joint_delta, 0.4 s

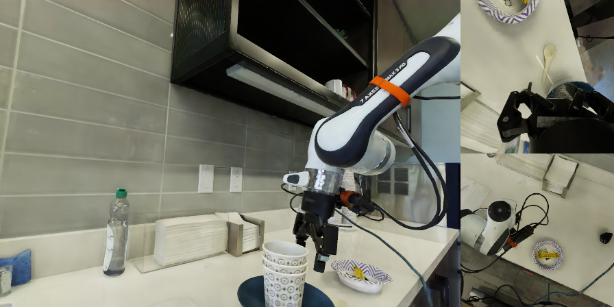R joints 15 -1 -14 -137 11 140 -64, 512 28 93, 8 14 -99, -85 53 1, 83. Camera 232 527 295, 76 -65 8, -65 -75 6

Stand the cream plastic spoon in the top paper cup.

R500508501491506528559501
